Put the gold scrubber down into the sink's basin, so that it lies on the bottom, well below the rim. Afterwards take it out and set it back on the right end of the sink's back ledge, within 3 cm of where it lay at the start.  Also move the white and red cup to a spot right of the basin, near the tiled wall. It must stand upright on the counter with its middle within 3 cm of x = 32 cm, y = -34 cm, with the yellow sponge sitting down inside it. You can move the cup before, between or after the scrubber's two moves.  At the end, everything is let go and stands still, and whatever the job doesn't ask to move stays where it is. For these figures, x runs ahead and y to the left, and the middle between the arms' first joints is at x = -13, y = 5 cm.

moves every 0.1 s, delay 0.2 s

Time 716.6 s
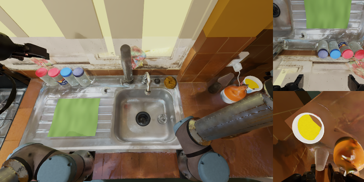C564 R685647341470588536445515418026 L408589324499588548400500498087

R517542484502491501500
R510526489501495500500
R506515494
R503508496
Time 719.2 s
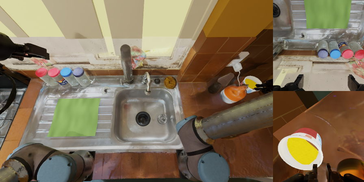C564 R691671338465583543444518419020 L408589324499588548400500498087

R501525504
R501518503
R500512502
R500507502500501500480
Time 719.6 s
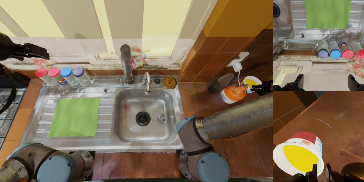C564 R691678340465581547439519423020 L408589324499588548400500498087

R499503501500501500480
R499502501500500500480
hold
R499491500500500500490
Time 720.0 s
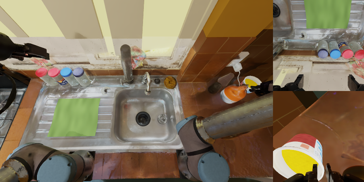C564 R691680340466581547438518423015 L408589324499588548400500498087

R499482500500500500495
R499474500500500500495
R501467500500500500495
R502473500
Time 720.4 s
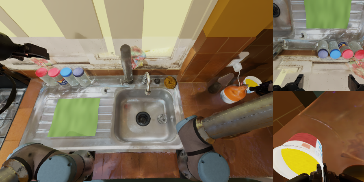C564 R691680340465581547438518423005 L408589324499588548400500498087

R502480500
R502487500
R501492500
R501495500
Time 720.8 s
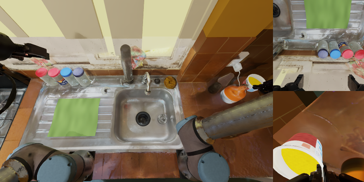C564 R691673340465581547438518423005 L408589324499588548400500498087

R501498500
hold
hold
R500502500
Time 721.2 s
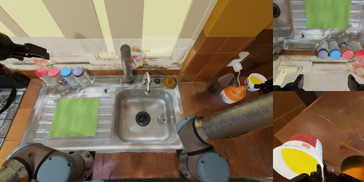C564 R691671340465581547438518423005 L408589324499588548400500498087

R500502500
R500502500
R499502500
R499502500
R499502500
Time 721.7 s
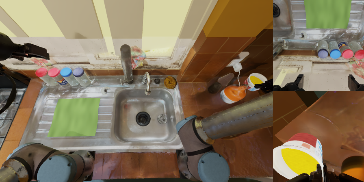C564 R691671340466581547438518423005 L408589324499588548400500498087

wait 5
R498487500
R495475500500502500495
R491451500500503500495
R489430501500504499495
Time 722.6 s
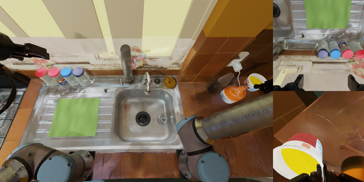C564 R691671340465581547438518423005 L408589324499588548400500498087

R483415501500506499495
R478406501500507499495
R469403501500508499495
R461403500500509499495
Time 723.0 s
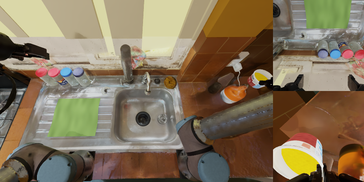C564 R688657340467581548436517426005 L408589324499588548400500498087

R451407500500511499495
R442412499500512499495
R431421498500514500495
R424428497500515500495
